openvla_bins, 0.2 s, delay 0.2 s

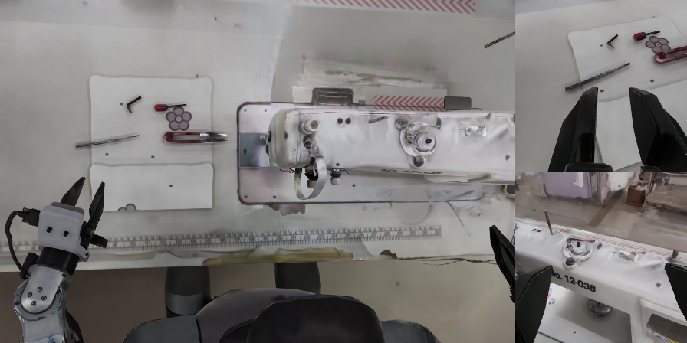R 315 56 498, -40 -89 22, 91 -37 17, 82. L -247 23 636, 19 -84 51, 94 30 14, 23. Camera 752, 15 0 -99

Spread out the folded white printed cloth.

128 128 128 128 128 128 255 127 129 128 128 128 128 74
